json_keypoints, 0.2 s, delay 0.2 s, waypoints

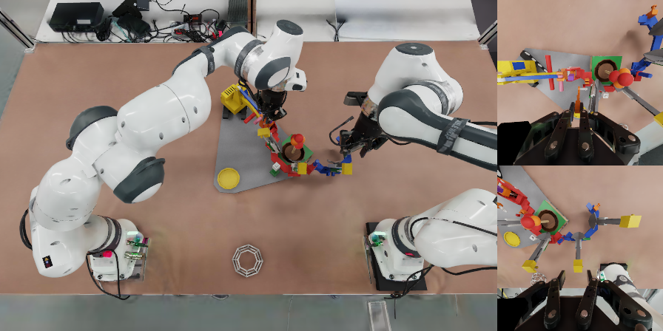R 234 -311 303, -27 3 -96, -1 -100 -3, 48. L 392 -41 245, -13 10 -99, -71 -70 3, 11. Camera -83 20 1058, 34 0 -94, 0 -100 0
{"right": {"points": [266.4, -315.4, 418.4, 234.0, -277.3, 304.1, 233.2, -345.0, 301.9]}, "left": {"points": [408.4, -52.2, 363.2, 381.2, -51.7, 245.2, 403.4, -29.9, 244.3]}}

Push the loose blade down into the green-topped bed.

{"right": {"points": [266.0, -315.3, 418.3, 233.5, -277.0, 304.1, 232.6, -345.2, 301.9]}, "left": {"points": [414.9, -49.4, 329.1, 394.0, -42.1, 210.7, 408.5, -28.3, 210.7]}}
